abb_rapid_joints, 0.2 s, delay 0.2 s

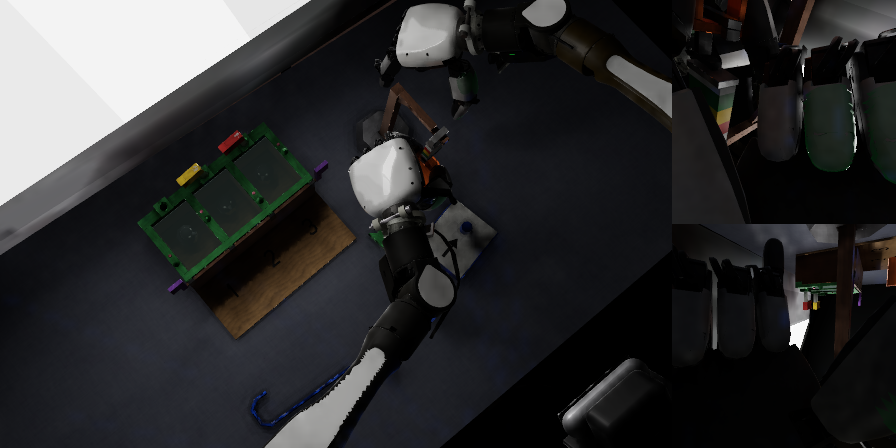R joints -32 -80 120 -78 39 32, 557 -218 62, -30 55 -78, -91 -41 7, 95, tips 25 134 70, 27 12 78, 19 75 5, 35 73 -7, 50 72 -24. L joints 27 -99 71 113 54 -86, 463 -144 106, 9 -95 -31, 99 6 10, 25, tips 39 -103 65, 38 -53 68, 19 -76 8, 34 -74 -5, 46 -74 -24. Camera 274 178 1218, 17 -14 -97, -62 -78 0
T_ROB_R: MoveAbsJ [-32.5,-79.6,119.8,-78.4,38.6,31.6], vmax, fine, tool0;
T_ROB_R: g_MoveTo 95.0;
T_ROB_R: Set_thumb [24.8,134.5,69.7];
T_ROB_R: Set_index [26.8,12.3,78.5];
T_ROB_R: Set_middle [19.3,75.4,5.0];
T_ROB_R: Set_ring [35.3,73.0,-7.2];
T_ROB_R: Set_little [49.7,72.2,-24.1];
T_ROB_L: MoveAbsJ [27.4,-98.6,71.2,112.8,53.8,-86.4], vmax, fine, tool0;
T_ROB_L: g_MoveTo 24.7;
T_ROB_L: Set_thumb [38.9,-102.8,65.4];
T_ROB_L: Set_index [37.7,-52.6,68.3];
T_ROB_L: Set_middle [19.2,-75.9,8.1];
T_ROB_L: Set_ring [34.0,-73.5,-5.4];
T_ROB_L: Set_little [45.8,-73.7,-24.1];

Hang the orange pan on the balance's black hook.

T_ROB_L: MoveAbsJ [27.6,-98.6,71.1,113.0,54.0,-86.6], vmax, fine, tool0;
T_ROB_L: g_MoveTo 44.8;
T_ROB_L: Set_thumb [38.5,-108.3,66.2];
T_ROB_L: Set_index [38.1,-47.7,69.5];
